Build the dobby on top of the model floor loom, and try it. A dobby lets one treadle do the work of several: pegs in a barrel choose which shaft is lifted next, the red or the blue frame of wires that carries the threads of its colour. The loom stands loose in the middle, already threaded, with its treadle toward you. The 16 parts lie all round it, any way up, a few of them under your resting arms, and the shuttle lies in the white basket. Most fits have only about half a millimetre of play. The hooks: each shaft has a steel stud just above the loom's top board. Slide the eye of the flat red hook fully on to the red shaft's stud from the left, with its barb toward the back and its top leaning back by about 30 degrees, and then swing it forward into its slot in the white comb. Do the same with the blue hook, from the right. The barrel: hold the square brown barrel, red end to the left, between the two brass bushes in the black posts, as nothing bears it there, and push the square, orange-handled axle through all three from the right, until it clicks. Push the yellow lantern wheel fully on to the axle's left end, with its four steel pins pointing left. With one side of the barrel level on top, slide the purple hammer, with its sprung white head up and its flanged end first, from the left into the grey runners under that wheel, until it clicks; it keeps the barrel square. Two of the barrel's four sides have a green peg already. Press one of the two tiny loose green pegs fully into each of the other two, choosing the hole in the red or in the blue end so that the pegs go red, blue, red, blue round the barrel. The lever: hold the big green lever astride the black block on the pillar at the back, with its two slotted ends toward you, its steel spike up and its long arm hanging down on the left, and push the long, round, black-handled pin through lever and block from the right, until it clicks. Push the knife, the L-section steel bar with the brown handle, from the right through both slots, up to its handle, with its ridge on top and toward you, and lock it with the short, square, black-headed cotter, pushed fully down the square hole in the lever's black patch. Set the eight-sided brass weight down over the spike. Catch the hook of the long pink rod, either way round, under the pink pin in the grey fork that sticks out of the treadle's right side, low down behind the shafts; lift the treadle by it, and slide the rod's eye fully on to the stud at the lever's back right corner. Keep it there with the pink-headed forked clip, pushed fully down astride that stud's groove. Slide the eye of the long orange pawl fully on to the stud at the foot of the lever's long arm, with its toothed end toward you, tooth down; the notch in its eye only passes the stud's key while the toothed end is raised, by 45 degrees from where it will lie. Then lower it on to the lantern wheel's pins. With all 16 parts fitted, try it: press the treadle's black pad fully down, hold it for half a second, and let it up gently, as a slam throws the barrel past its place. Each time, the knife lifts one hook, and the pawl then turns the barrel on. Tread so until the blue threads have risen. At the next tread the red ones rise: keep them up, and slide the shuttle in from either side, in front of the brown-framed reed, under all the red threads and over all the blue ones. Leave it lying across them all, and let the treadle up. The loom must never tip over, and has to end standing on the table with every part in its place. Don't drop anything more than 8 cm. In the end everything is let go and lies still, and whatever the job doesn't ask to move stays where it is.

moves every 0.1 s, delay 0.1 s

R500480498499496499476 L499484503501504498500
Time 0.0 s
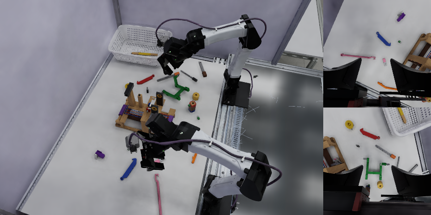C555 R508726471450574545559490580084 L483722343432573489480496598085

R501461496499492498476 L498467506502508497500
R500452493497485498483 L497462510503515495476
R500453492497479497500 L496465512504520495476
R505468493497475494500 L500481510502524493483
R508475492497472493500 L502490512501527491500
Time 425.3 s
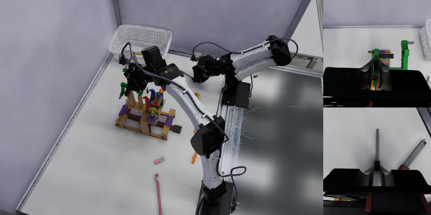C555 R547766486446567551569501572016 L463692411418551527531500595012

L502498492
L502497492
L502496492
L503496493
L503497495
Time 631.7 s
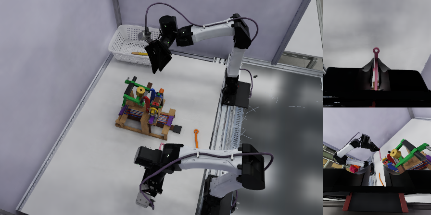C555 R493687427458502409434568533037 L484738323460587470411470533010

R495490462498494507500 L483464537509517515492
R490491456498496505500 L483462539509518516492
R491491468498499504500 L483456544510521518492
R492492484498502503500 L483451549511523520492
R493493497498504502500 L485458540510518517492
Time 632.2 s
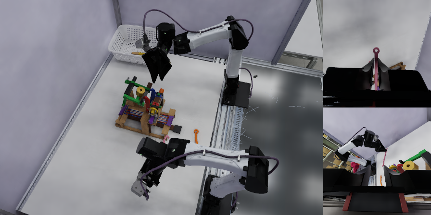C555 R493684412469498405426563523037 L481732333447583483422460547010

R494494500498504502500 L486455542511519518492
R494494500498503501500 L487453543511521519492
R495495500498503501500 L489447550512524521492
R496496500 L490442554512527523492
R497498500 L491438554512527524492
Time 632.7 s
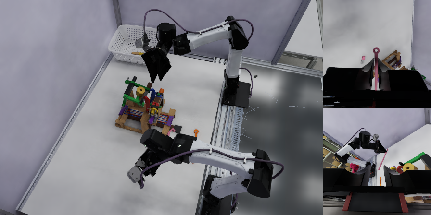C555 R492683412467497406425562524037 L479724344436577501438448559010

L492438553512527525492
L494437552512527525492
R500502500 L496436552513527526492
R500503500 L498434552513527526492
R501502500 L499432552513528527492
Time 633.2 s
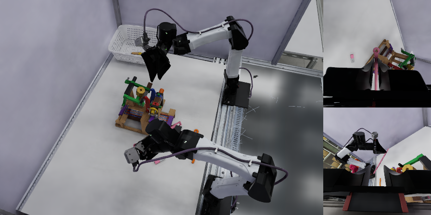C555 R491682412465496406425562525037 L478714358427564524466435568010

R501502500 L501431551513528528492
R501502500 L501439540512522523492
R501502500 L503438540512521524492
R501502500 L504436541512522525492
L506432546512525527492
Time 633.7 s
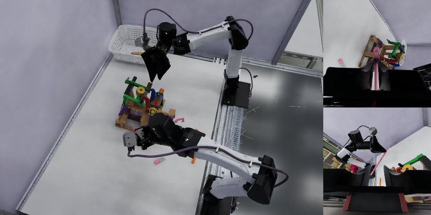C555 R491682412465496406425562525037 L478704369425549544493428569010

L506431548513527528492
R501502500 L506431548513527529492
L506435548513527529492
L508436548513527529492
L509436547514528530492
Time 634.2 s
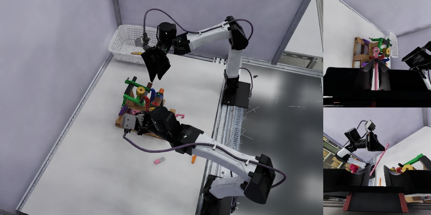C555 R491682412465496406425562525037 L478694381430531564523425562010

L510435547514528530492
L512436546515528530492
L514437545515528530492
L515443534514523526492
L517447531513522524492
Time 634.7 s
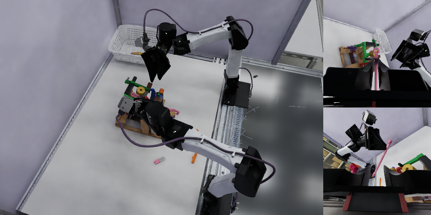C555 R491683412465496406425562525037 L476687395443512581551428546010

L518449528513521523492
L518451528512521522492
L518456523511518519492
L519459520510516518492
L520460518510515517492
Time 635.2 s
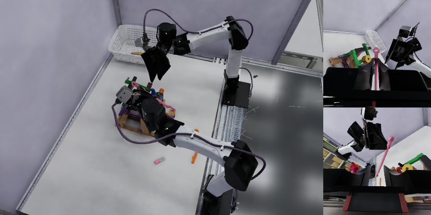C555 R491683412465496406426562525037 L477682402455500589566432533010

L520462518510515517492
L519464517509515516492
L518465516509514516492
L519465516509514516492
L518465514509513515492
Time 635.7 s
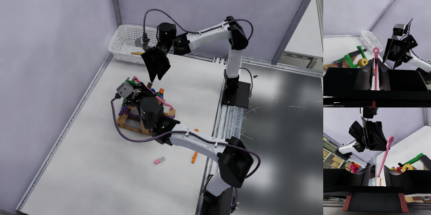C555 R491683412465496406426562525037 L478680406464493593573436524010

L518467511508511513492
L517468508507509512492
L517469506506508511492
L516470506506507510492
L516470506506507510492
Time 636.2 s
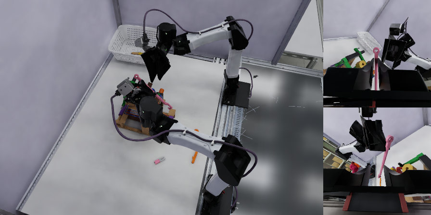C555 R491683412465496406426562525037 L478679408469490594576438519010

L514474505505506509492
L509483502504504506492
L504493500502502503492
hold
hold
